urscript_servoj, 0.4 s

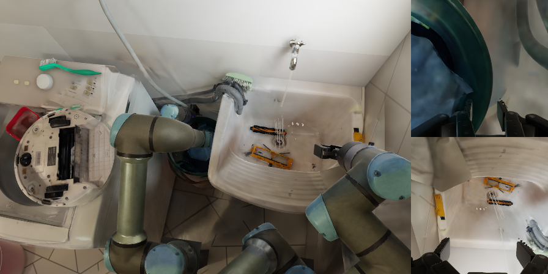R joints 46 -127 111 -95 -71 -40, 370 -260 1148, 47 1 -88, -1 100 1, 88. L joints 89 -27 98 -182 -106 88, 694 258 528, 35 -28 -89, 93 2 36, 37. Camera 80 -21 1929, 34 15 -93, 14 -98 -11
servoj([0.7980, -2.2227, 1.9427, -1.6550, -1.2368, -0.7059]) # right
rq_move(0) # right
servoj([1.5477, -0.4788, 1.7050, -3.1750, -1.8576, 1.5423]) # left
rq_move(149) # left

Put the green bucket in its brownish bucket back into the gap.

servoj([1.5720, -0.6733, 1.8990, -3.1674, -1.8656, 1.5653]) # left
